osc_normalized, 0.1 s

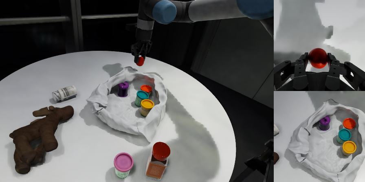R 838 -162 101, 0 -1 -100, 3 -100 1, 41. Camera 342 420 438, 52 -63 -58, -70 -70 13

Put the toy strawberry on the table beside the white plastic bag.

[-0.002, 0.003, -0.067, 0.000, 0.000, 0.000, 0.97]
